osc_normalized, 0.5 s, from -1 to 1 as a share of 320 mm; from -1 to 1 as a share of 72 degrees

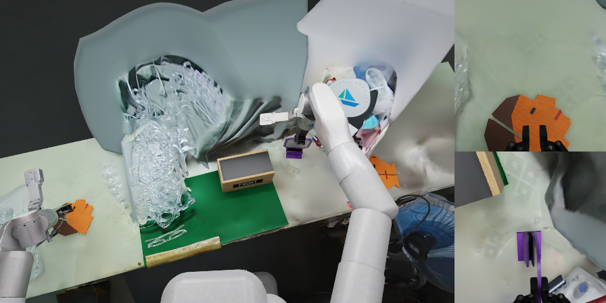R 601 -290 127, 11 0 -99, 99 -12 11, 4. L 411 523 86, 48 13 -87, 27 -96 1, 12. Camera 73 -12 1133, 44 -2 -90, -6 -100 -1

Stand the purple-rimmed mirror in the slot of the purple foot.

[0.000, 0.008, 0.017, 0.015, -0.001, -0.004, 1.00, 0.000, 0.000, 0.000, 0.000, 0.000, 0.000, 0.68]
